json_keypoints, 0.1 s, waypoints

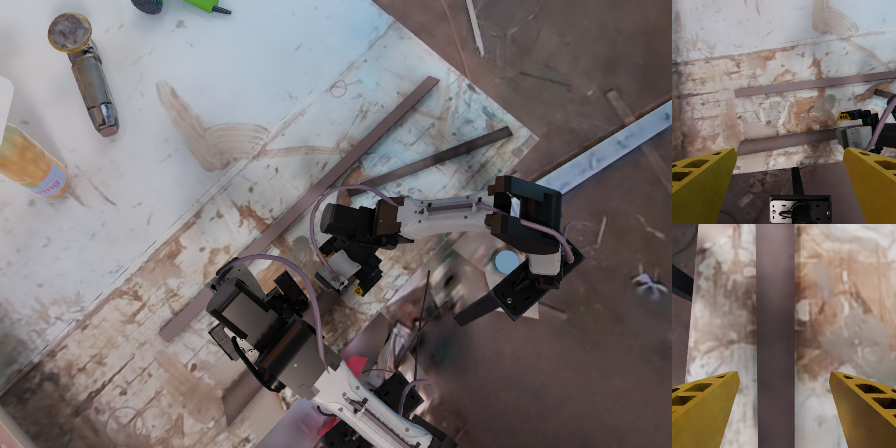R 261 94 40, -5 51 -86, 99 14 3, 75. L 273 269 317, 49 0 -87, 0 -100 0, 91. Camera 93 246 1276, 20 -17 -97, -64 -77 0
{"right": {"points": [266.9, 33.0, 143.5, 213.7, 87.4, 39.1, 307.9, 101.2, 41.8]}, "left": {"points": [214.4, 268.9, 421.8, 273.1, 213.7, 316.9, 272.9, 325.0, 317.4]}}

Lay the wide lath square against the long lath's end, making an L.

{"right": {"points": [263.8, 27.6, 118.3, 207.7, 78.7, 14.0, 301.4, 93.0, 13.7]}, "left": {"points": [214.9, 269.3, 422.5, 273.4, 212.8, 317.9, 273.9, 325.2, 317.8]}}
